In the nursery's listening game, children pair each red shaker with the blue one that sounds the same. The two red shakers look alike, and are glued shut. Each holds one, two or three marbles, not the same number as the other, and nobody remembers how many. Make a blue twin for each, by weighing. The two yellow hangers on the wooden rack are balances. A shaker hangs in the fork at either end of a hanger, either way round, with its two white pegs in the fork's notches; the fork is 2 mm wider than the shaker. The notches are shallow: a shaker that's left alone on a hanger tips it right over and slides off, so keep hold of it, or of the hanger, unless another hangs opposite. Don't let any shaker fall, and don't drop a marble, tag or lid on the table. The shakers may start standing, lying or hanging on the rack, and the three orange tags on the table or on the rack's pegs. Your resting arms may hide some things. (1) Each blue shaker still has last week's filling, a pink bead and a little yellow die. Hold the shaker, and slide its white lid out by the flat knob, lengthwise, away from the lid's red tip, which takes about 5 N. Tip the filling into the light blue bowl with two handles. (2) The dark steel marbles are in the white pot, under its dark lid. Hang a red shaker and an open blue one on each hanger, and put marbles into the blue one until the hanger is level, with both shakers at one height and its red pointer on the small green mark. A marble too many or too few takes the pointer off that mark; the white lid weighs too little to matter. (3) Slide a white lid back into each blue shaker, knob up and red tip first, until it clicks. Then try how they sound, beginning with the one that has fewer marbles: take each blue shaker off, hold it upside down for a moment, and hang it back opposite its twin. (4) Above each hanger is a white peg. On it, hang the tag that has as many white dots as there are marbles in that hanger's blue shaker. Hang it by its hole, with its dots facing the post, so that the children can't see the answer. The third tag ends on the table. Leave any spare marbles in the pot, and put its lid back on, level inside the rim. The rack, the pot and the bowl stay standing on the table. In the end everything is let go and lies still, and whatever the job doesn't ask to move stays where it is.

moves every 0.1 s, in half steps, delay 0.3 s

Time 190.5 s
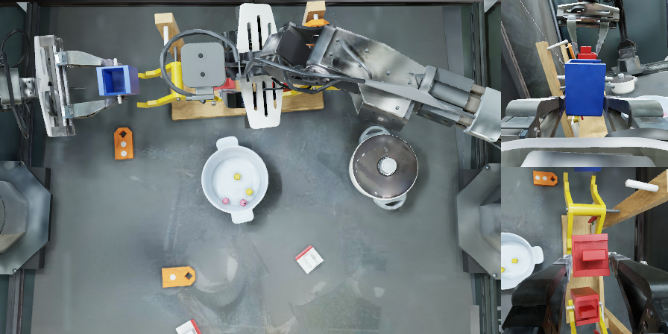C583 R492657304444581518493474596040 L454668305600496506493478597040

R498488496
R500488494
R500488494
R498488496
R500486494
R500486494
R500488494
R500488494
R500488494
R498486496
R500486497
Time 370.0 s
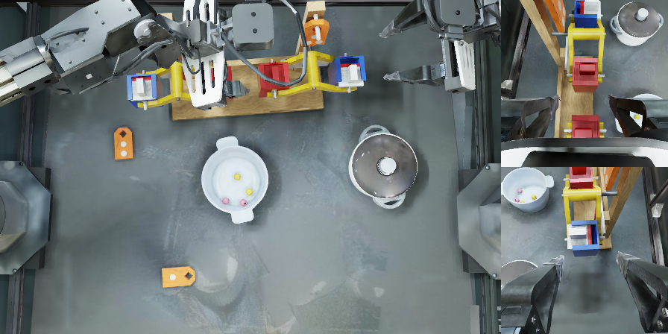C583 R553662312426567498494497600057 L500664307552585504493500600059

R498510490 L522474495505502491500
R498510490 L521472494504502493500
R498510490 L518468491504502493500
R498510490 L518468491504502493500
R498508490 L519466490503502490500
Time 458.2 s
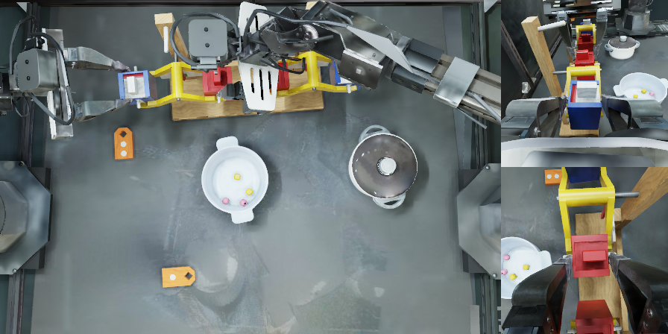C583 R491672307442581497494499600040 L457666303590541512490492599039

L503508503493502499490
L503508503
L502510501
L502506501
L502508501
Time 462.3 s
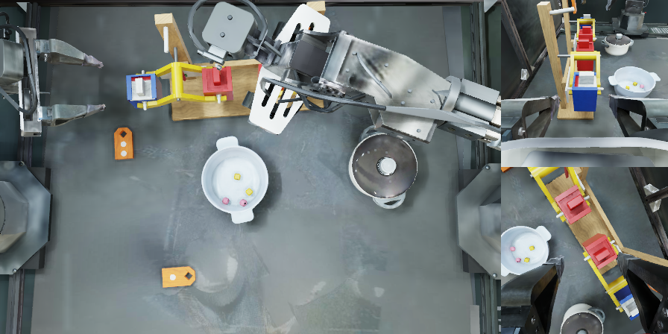C583 R508653301469591527545489589058 L446667303591542508491499600058

R535488499516540503500
R536488501517540504500
R533492502518538507500
R531492503519538508500
R530492505521536510500
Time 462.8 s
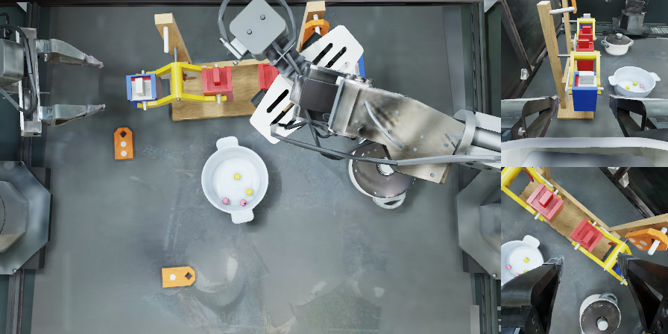C583 R514650300479588543570483570058 L446667303591542508491499600058

R530494505522536511500
R530496505522534514500
R527496505524532515500
R526500506525530516500
R523502507527528518500
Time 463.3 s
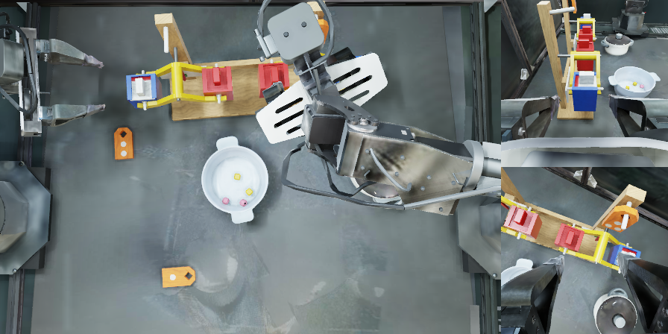C583 R521647300488579560591484539058 L446667303591542508491499600058

R522504508526524519500
R519506506525522516500
R516508506522516514500
R512508505519512511500
R507510511513506506500
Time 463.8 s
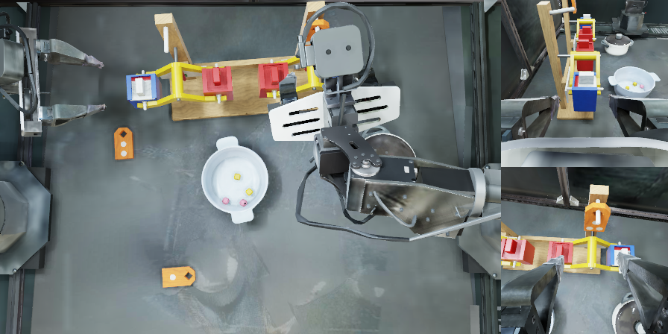C583 R525647301492566574599496515058 L446667303591542508491499600058

R501512514508502499500
R501512517505500497500
R503512515504500495500
R504514517504502495500
R504516519505502494500
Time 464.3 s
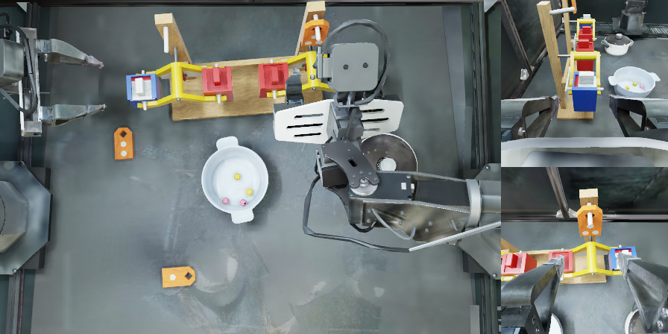C583 R526648302492559580600503508058 L446667303591542508491499600058

R503520521505502494500
R503522521505502494500
R503520515504502495500
R504516511502500494500
R504516508504500493500
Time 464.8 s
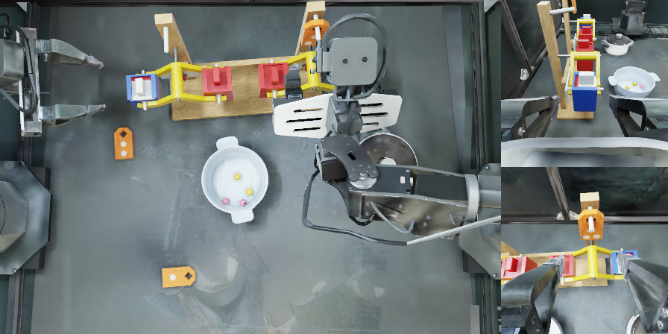C583 R526649304491559580600504508058 L446667303591542508491499600058

R504514508504502493500
R504514508504502493500
R504514508502500494500
R504512508502500494500
R505512507504502493500
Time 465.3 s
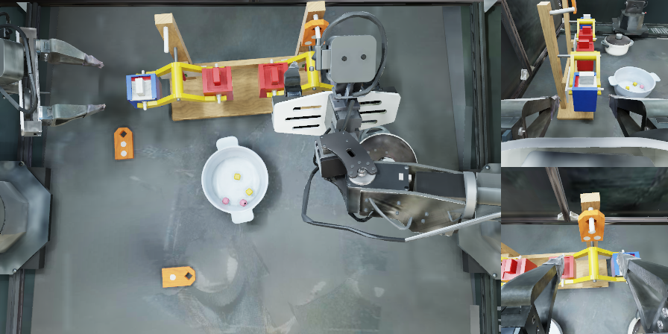C583 R526650305491559580600504508058 L446667303591541508491499600058

R506512508504502493500
R505512507502502494500
R503512505502500494500
R503512505502500494500
R505512507502500494500
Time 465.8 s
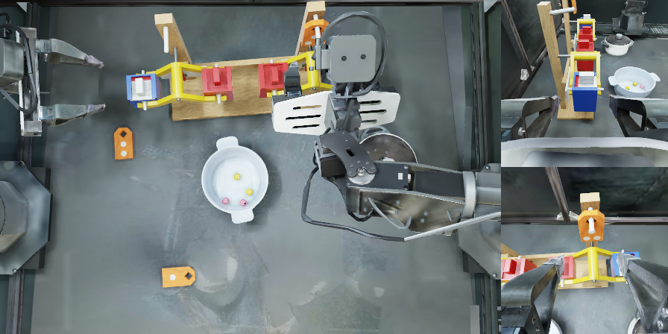C583 R526650305491559580600504508058 L446667303591541508491499600058

R505512507504502493500
R505510507505502494500
R505512507502500494500
R504512508502500494500
R505512507502500494500
R505512507504502493500
R503510505504502495500
R505512507502500494500
R505512507504500493500
R505510507504502493500
R505510507504502493500
R502512507502500494500
R502512507504500495500
R502512507504500495500
R505510507504502493500
R505510507504502493500
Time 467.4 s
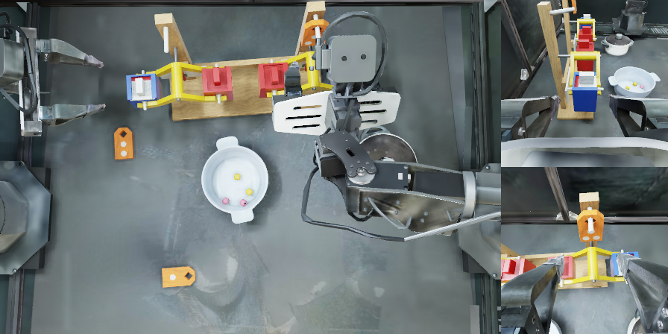C583 R526650305491559580600504508058 L446667303591542508491499600058

R504518514504502493500
R503526521502502491500
R505530528502502491500
R506534534502502491500
R503538537502502491500
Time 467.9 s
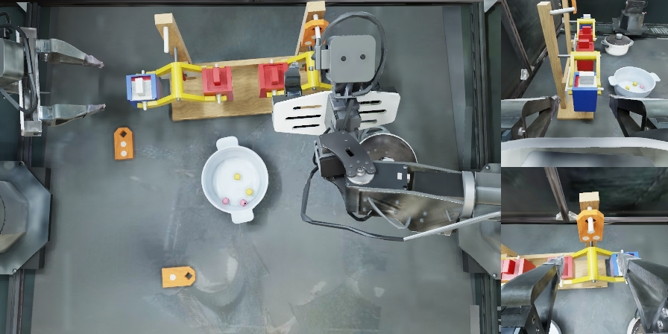C583 R526650305492559580600504508058 L446667303591542508491499600058

R503536537502500491500
R505532531502500491500
R504528527504500493500
R503526524504500493500
R505526522504500493500
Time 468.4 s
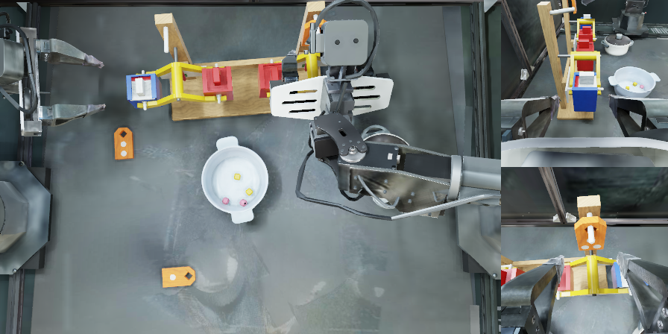C583 R526655311493560580600503507058 L446667303591542508491499600058

R504526519504500493500
R506522515504502493500
R506522515504502493500
R504522517502502494500
R506520518502502494500
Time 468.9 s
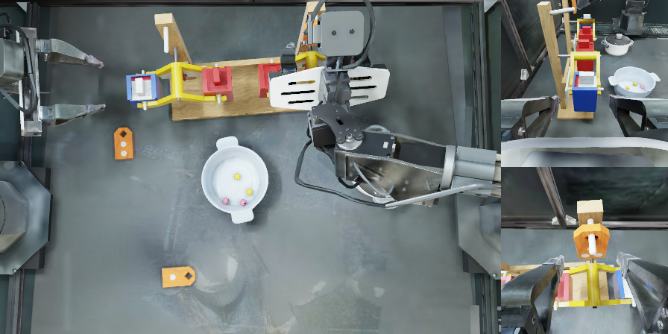C583 R525657314493559580600502507058 L446667303591542508491499600058

R504518514502500494500
R505514510502500494500
R506514508502500494500
R506514508504502493500
R508514506504502493500
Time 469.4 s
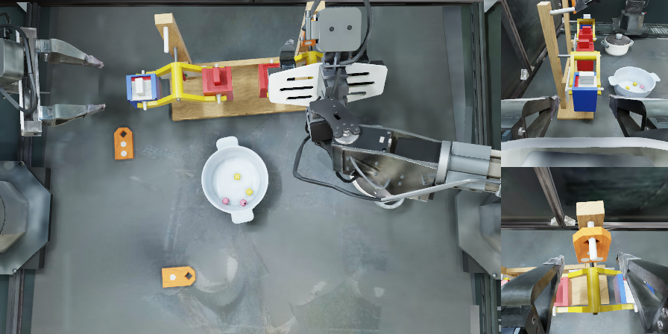C583 R525658316493559580600502507058 L446667303591542508491499600058

R505514507502500494500
R506512508502500494500
R506514505502500494500
R508514506502502494500
R508512506502502494500
R508512506502502494500
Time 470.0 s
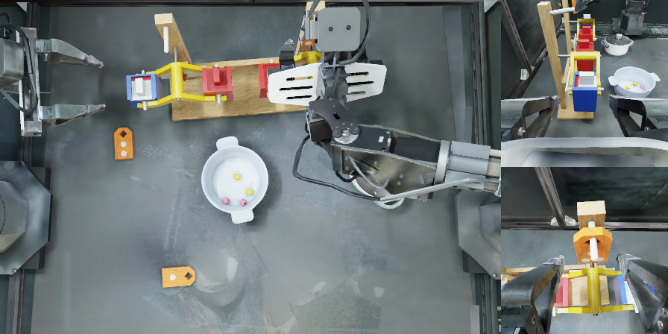C583 R525659316493559580600502507058 L446667303591542508491499600058

R505512507502500494500
R505512507502502494500
R505512507502502494500
R505510507
R505510507
R505510507
R503508505
R503508505
R503508505
R503506505
R503506505
R503506505
R505506504
R503506503
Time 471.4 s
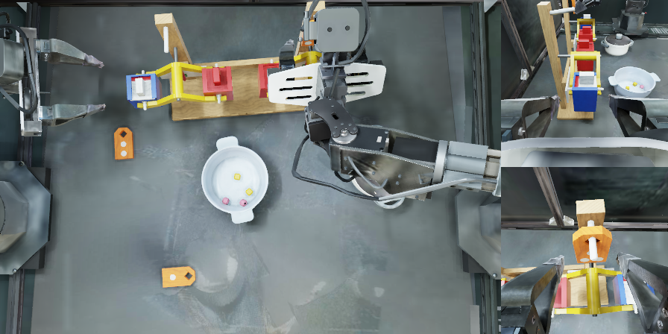C583 R525659317494559580600501507058 L446667303591541508491499600058

R504504501
R503506500
R503504500
hold
R503504500
R503504500
hold
R500498497
R497492495
R495492493
R495494496
R494494495
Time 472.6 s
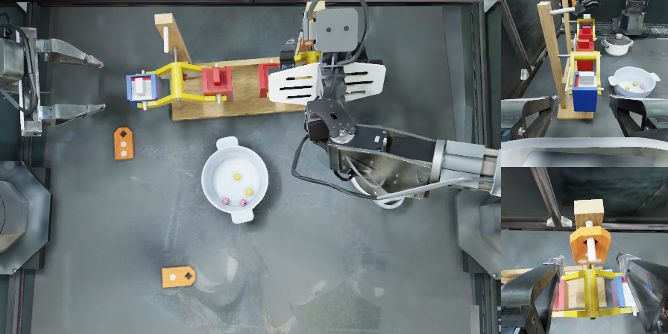C583 R526660317496559581600499506058 L446667303591541508491499600058

R493494496
R493494496
R493494496
R493494496
R493494496
R494494495
R494496495
R495496496
R497498497
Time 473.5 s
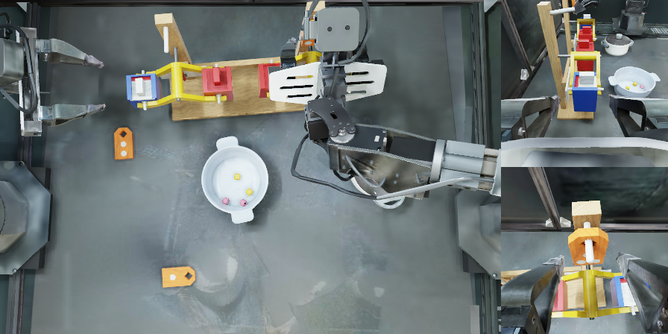C583 R526660317496559581600499505058 L446667303591541508491499600058

R498498496
R497498497
R497496497
R497496497
R497496497
R497496497
R497498497
R497498497
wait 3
R498498499500498500460
R498498499500498500460
R500498500500500500460
R501498498500500500467
R501498498500500500467
R498498499500500500467
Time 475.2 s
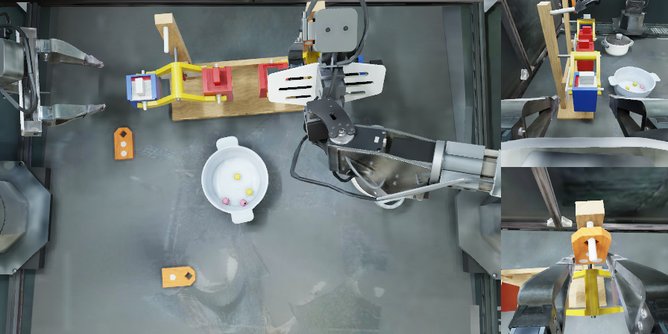C583 R526659317496559581600499506034 L446667303591541508491499600058

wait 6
R501498498 L496498502506494500500
R503494497 L496496505508490499500
R502492488 L515486497508492496500
R501492483 L537478484506498492500
R501492477 L554472470502508488500
R501490474 L558474465496514486500
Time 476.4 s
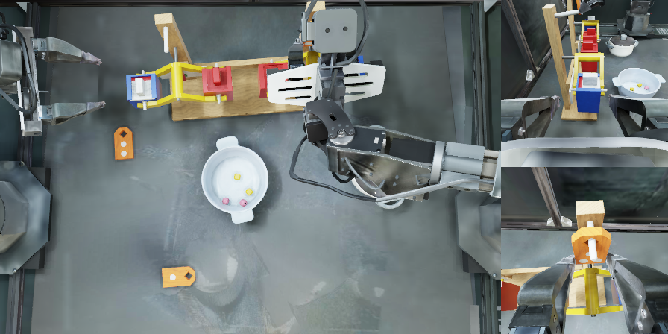C583 R526659316496559581600498506033 L446666304590541513487497599058

R502490470 L559472464493518486500
R503492471 L561468468493518486500
R504492467 L561468465494520485500
R507494464 L561468462494522485500
R509492458 L561470460493524486500
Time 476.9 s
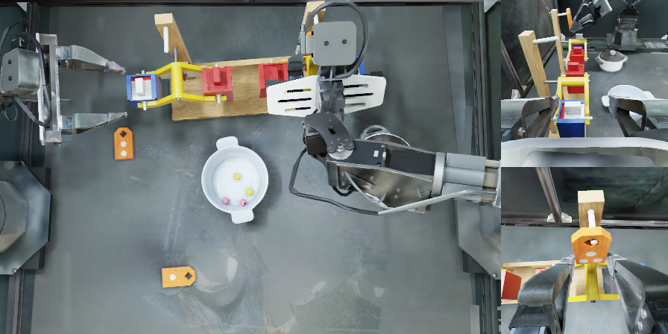C583 R526658312496559581600498506033 L458661297594533505495499600058

R512492455 L559468458494526485500
R501492459502492504490 L559466458496526483500
R491492464505482507490 L557466457494528482500
R481492458506470508490 L557466457496528481500
R473490451508464509490 L556466456496528481500
